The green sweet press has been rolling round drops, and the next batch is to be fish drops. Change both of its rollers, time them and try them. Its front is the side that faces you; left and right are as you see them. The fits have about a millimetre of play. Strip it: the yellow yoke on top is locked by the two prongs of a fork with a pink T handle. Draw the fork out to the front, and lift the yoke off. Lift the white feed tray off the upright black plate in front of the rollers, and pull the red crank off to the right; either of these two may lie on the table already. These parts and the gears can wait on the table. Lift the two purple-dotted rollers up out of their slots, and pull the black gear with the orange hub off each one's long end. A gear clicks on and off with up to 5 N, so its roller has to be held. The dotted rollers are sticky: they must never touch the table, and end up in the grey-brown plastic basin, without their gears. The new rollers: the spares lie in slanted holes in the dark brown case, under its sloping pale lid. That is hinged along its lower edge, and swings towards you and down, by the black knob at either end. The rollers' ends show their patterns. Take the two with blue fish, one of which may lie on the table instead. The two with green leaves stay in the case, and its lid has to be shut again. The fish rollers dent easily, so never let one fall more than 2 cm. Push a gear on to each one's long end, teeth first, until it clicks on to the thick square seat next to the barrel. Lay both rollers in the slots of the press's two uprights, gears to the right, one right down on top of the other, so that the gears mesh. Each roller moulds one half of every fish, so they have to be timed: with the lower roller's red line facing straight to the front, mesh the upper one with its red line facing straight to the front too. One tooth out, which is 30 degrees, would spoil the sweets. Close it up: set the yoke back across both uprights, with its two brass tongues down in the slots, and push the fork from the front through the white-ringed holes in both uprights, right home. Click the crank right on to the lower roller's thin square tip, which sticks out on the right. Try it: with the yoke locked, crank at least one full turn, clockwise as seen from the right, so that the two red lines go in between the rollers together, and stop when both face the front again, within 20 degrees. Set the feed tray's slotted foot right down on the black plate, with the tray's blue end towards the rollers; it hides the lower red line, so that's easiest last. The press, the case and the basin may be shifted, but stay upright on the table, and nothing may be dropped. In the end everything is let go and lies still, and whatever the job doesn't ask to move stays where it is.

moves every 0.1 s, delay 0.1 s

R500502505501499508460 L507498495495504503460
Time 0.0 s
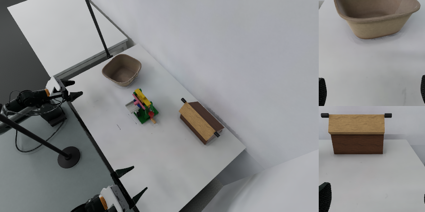C559 R477684280581520556557502418094 L386696399571543556562499422094

R500504511502498517460 L513495490490507505460
R501504517504498525466 L521490486487510507461
R502497521506499528485 L527482486486510505480
R504492525507501528495 L533481486486510506493
R506493527507503529500 L537480486487510506500
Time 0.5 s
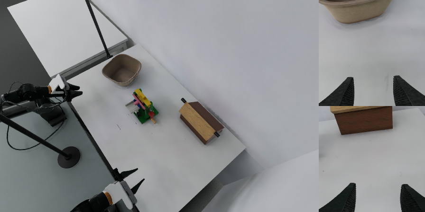C559 R477690286569544558554522419046 L392697394569562538553493415041

R507496529506505530500 L542481485489509506500
R508497531505507531500 L545481485491507506500
R509499534505509531500 L549482484493506507500
R510500537504510531500 L551483483494505507500
R510503540504512532500 L555485480496504508500
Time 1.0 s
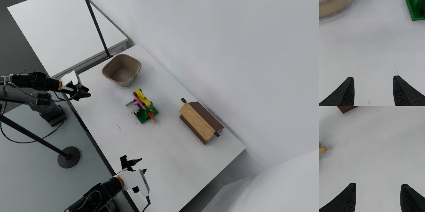C559 R479693297549568555531545417046 L408692386561576520545487411041

R510504542504514533500 L556487477497503509500
R510505545504516533500 L558486477500500508500
R509506547503518534500 L560484477502498506500
R509505551503520535500 L561482478505495503500
R508506554503521536500 L561480480507493501500
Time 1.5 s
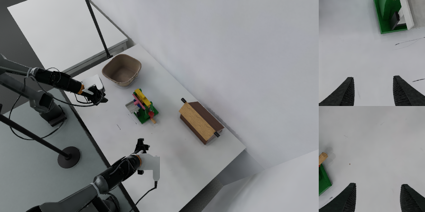C559 R484699312527583548492552415046 L430690376551585517544491411041

R507505557503523537500 L559477482509490497500
R506504559503524538500 L558474483511488494500
R505501560503525538500 L550474486511488492500
R504499560504525537500 L541474490510489490500
R500495550504521532500 L522474499508492492500
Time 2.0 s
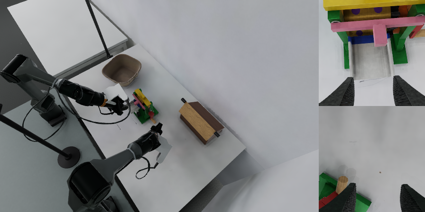C559 R491710337499590545435533431046 L457689364549581531555499416041

R497490541504516527500 L508474506506494494500
R493482525504508517500 L499473511505496495500
R491476514504502510500 L496473511504497496500
R490472507504498505500 L496473511505498496500
R489471505504497504500 L496473511505498496500
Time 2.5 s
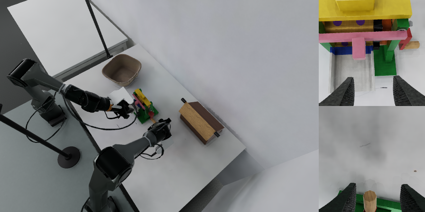C559 R493715346490588546419519444046 L461689362550580534557499418041

R489471504505497503500 L496475509504498496500
R489471504505497503500 L497481506502499496500
R490474503504497503500 L498490503
R492481502502497502500 L500497501
R494490500
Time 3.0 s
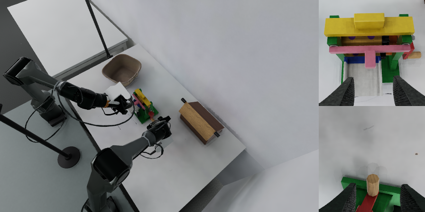C559 R492709348487586549420520444046 L460682365553576537558499419041

R496497499 L500502500
R498500499 L500502500
L499502500
L499502500
L499502500
L499502501
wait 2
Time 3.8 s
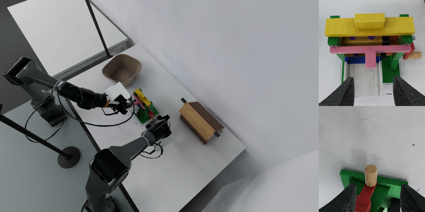C559 R491708348486586549420519443046 L460683365552577537558500419041

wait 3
R500506508501499500500 L505508504
R501511515 L509517507500500501500
R501518519 L514523509
R500523520 L517526511
R500524519 L517525511
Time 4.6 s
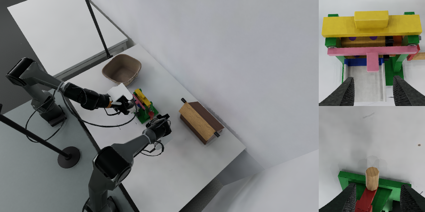C559 R490711351484586548420518442046 L462687367552577538558501419041

R500523518 L517524511
R502515513 L512516507
R504508508 L507509503
R505502505 L503503501
R505500504 L502502500
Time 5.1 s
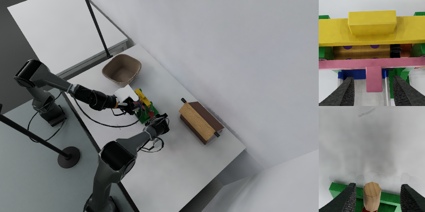C559 R489718355484586548421517442046 L466694370552577538558501419041

R505500504 L502502500
R504500503 L502502500
R503500503502500499461 L502501500500500500466
R502500501501500500461 L501501500500500500466
R502501500500500500476 L501500500500500500481
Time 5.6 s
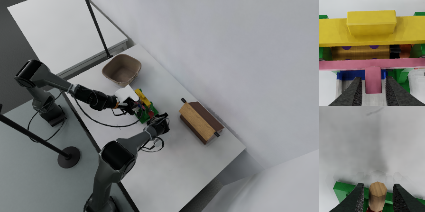C559 R489718357485586549421519442015 L466694370552577538558501419013

R501501500500500500493 L501499500500500500494
R501500499500500500493 L501499500500500500494
R501500499500500500493 L501499500500500500494
R493497493
R486492488
R482484485
R482477486
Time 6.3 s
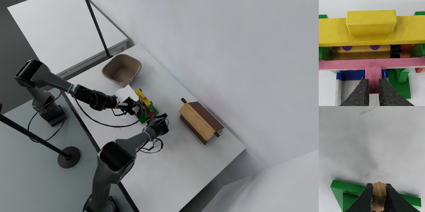C559 R487717354485586549421519442015 L466694370552577538558501419013

R489471492
R494467496
R502467503
R509467508
R516472514
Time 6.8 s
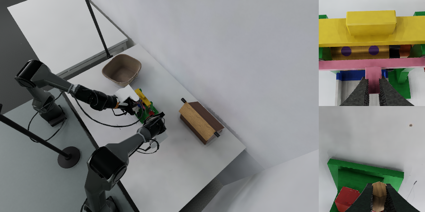C559 R485708352484586548421518441015 L466694370551577538558501419013

R520477518
R515487514
R504497506
R502498495
R507497488
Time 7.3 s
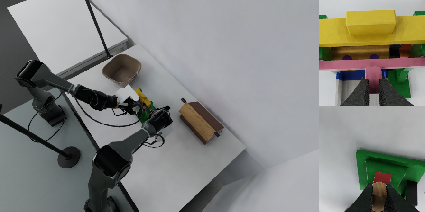C559 R492701357486586550421521442015 L466694370551577538558501419013

R511496482
R514496478
R515495476
R513493475
R506494482
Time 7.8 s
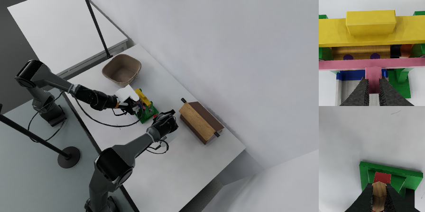C559 R498701350486586550421521443015 L466694370551577538558501419013

R500496489
R496498495
R494498497
R494498497
R495498497
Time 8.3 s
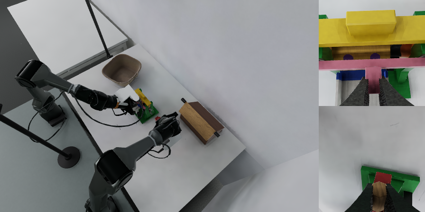C559 R500700347486586550421521443015 L466694370551577538558501419013

R496498498
R498499499
hold
hold
hold
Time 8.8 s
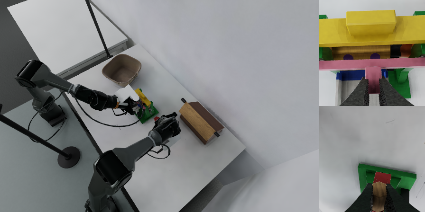C559 R499700347485586550421520442015 L466694370551577538558501419013

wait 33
R503497492 L491501494
R507494484499501500490 L481501487
R505497473497503501490 L474502482
R500502466496504501490 L471502479
R494508456493506502490 L473501480
R491511448492508503490 L475501482
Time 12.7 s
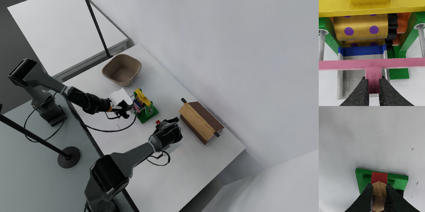C559 R499698336485586548417516446015 L458695364552577537557501418013

R492512444491510503490 L480499488498497499490
R493513442491511504490 L483499495497495499490
R493515442491512503490 L485499503496493500490
R492516442492513503490 L486501506494491500490
R491519442491514503490 L485499510491489500490
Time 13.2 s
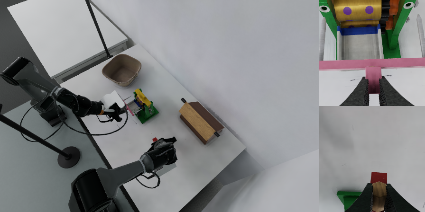C559 R494700316487590542411508456015 L453692360554577534556497417013

R491521443491515503490 L483498514488488500490
R492522450492514502490 L474496529485487497490
R493522457492512501490 L465496540483487494490
R495524468494509501490 L460509545492495496490
R497526476494507502490 L460523544502503499490
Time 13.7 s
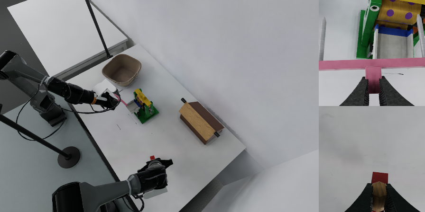C559 R490705295495593537403505475015 L441688373554579528567480428013

R499529485495504502490 L463543538513515507490
R500531491496502502490 L466554533519523513490
R502528495497500502490 L483560528516521517490
R503526497497499503490 L499561525510516518490
R508520499497499503490 L519549524500502513490
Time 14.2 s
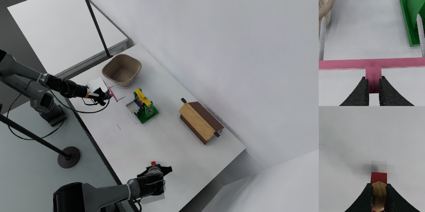C559 R491711292498593536402506479015 L430703388552579532550503413013

R512517499497499503490 L529537523493490507490
R517515501498499503490 L530525519491485502490
R521516502498499502490 L523523515491485500490
R520520502498499503490 L511528508493488500490
R517524502497499503490 L504532504494490500490
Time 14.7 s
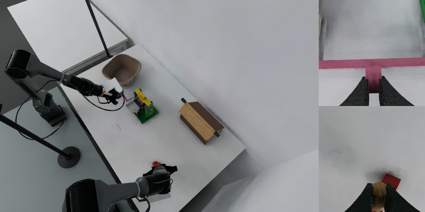C559 R498714294497593536402505479015 L441715396544584532554504416013

R514527501497499503490 L501529502496493500490
R513528500498499502490 L498527502496494501490
R509522500 L495521502497494502490
R505515499 L492516504498493502490
R502510498 L492512505498493502490
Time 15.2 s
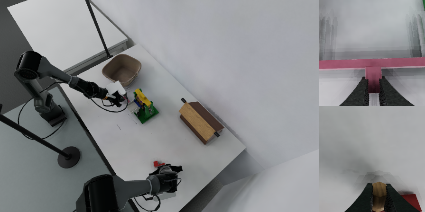C559 R502720295496593536402504479015 L443720394546584529553501415013

R501509498 L492511505498493502490
R500509497498499501531 L492511505498492503528
R500509497498499501531 L491511506498492503528
R500507498498499501523 L492508506499493502520
R499505498 L494504506500495501500
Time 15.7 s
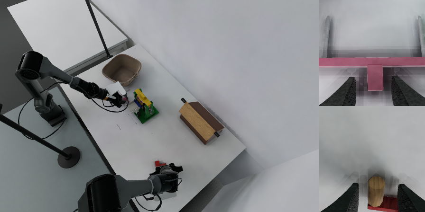C559 R502722295495593535402503479043 L442722394545585529555499417039

R500503498 L495503505501497501500
R500501499 L496503503
L497503502
R500488495 L493494497
R500476491 L489485493
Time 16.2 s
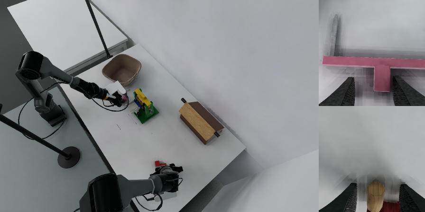C559 R502722294495594534403503478045 L442722396544584531558500419040

R504465491500499498500 L486478488
R508459493500498497500 L490472484500502500500
R517463502500496492500 L495477475500506500540
R525466509500495487500 L498484469500510500540
R537466519500493481500 L505486459502513499528
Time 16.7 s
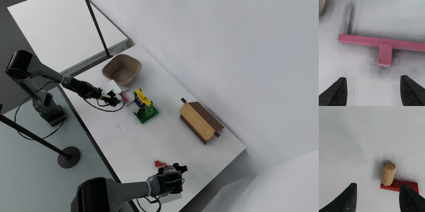C559 R509709292502594533404511475045 L435716391539586532558504419074

R547462528500492476500 L510483453504515498508
R555458533500492471500 L520468447506513493500
R560457534500493469500 L529453444507509488500
R563457534501494469490 L540441449505501484500
R564455535501495468490 L546437457503495482500
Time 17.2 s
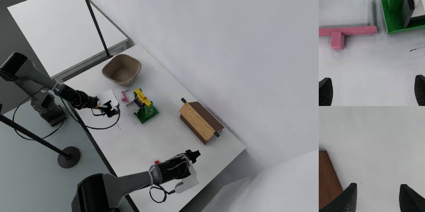C559 R529696303528590533416540463041 L440706372548581535548509413082

R564452534502496468494 L545448472500491485500
R564449534503497468500 L541463483498489488500
R554452529504497471500 L527479490498493493500
R546455525504498474500 L517486492499498495500
R530464516504499481500 L510489492500502496500
